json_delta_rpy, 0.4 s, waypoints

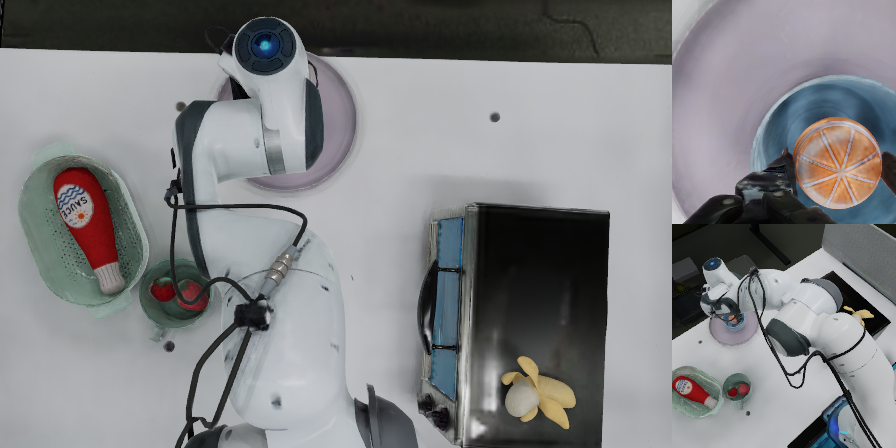R 742 86 55, 6 0 -100, 98 17 6, 54. Camera 497 33 1061, 5 -3 -100, 1 -100 3

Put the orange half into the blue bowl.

{"arm": {"position": {"x": 3.0, "y": 1.0, "z": -14.1}, "rotation": {"roll": 0.2, "pitch": -0.1, "yaw": -0.1}, "grip": 0.16}}
